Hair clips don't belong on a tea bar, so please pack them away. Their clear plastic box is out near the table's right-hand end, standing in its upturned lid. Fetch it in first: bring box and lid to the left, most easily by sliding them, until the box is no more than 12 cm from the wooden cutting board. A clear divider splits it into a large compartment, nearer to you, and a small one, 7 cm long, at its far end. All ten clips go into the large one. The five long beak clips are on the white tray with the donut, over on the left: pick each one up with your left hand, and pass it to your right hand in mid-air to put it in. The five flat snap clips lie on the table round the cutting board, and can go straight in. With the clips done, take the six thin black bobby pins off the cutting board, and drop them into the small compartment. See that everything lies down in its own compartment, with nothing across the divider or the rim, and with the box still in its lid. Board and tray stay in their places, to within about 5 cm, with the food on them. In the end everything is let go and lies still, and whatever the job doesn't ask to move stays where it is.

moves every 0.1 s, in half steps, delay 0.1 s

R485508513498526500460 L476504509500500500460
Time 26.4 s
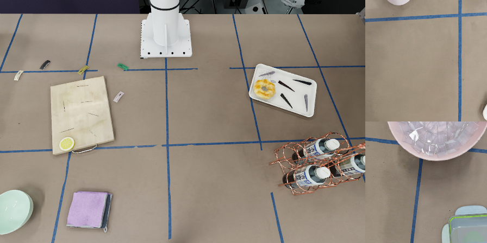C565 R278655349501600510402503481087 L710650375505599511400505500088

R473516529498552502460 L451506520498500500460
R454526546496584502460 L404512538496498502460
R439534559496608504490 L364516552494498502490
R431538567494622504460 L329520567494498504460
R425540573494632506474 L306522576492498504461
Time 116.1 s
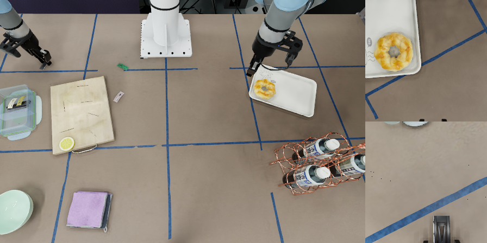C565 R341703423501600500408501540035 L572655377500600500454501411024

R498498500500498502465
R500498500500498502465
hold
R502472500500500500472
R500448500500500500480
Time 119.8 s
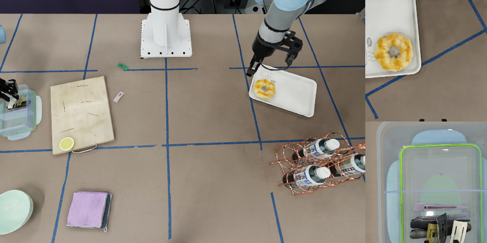C565 R329690365500600500404500472034 L572655377500600500454501411024

R603404515500524500500
R649432521500532500500
R685466524500540500500
R711494527500544500500
R723512530500546500500
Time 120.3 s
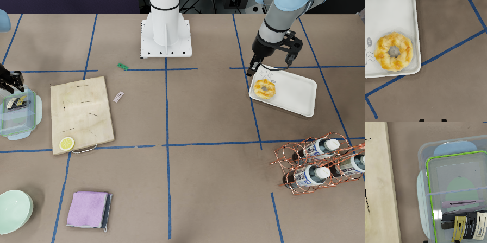C565 R345678367500600500401500484035 L572655377500600500454501411024

R727524530500548500500
R729530532500548500500
R731534532500548500500
R731536532500548498500
R731538532500548498500
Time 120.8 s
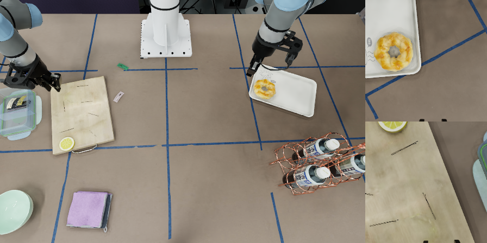C565 R379682371499600500400499509035 L572655377500600500454501411024

R731538532500548498500
R731538532500548500500
R723540532500548500500
R717540530500546500500
R683552526500540500500
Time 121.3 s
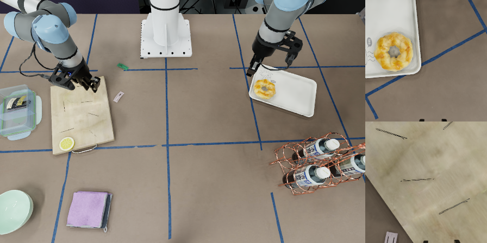C565 R414687376500600500406500534035 L572655377500600500454501411024

R651566523500532500500
R603570517500522500500
R564572511500512500500
R536554506500506500500
R518536503
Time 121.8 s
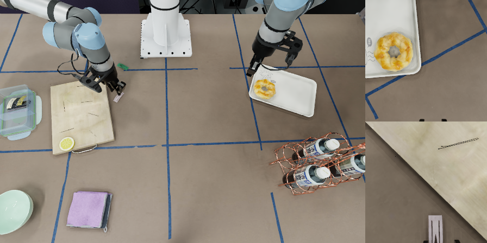C565 R434696378500600500412500548035 L572655377500600500454501411024

R508522502
R504512502
R502506502
hold
hold
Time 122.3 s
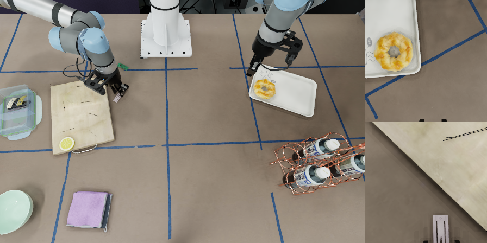C565 R436700379500600500412500548035 L572655377500600500454501411024

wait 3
R500506500
R500512500500496500500
R500516500
R500516500
R500512498
R500508498
